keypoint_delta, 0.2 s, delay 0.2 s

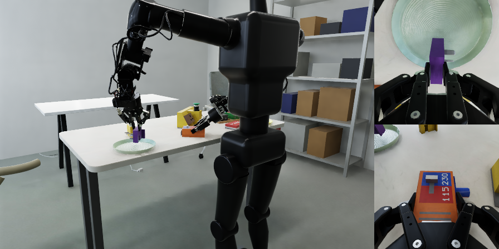R 30 338 1293, -81 58 7, 8 0 100, 69. L -222 278 1100, 4 92 38, -99 0 10, 22. Camera 369, 0 23 97, 100 0 0

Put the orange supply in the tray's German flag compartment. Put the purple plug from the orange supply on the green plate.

R500500500503500540496500460 L499526497523501497479501501
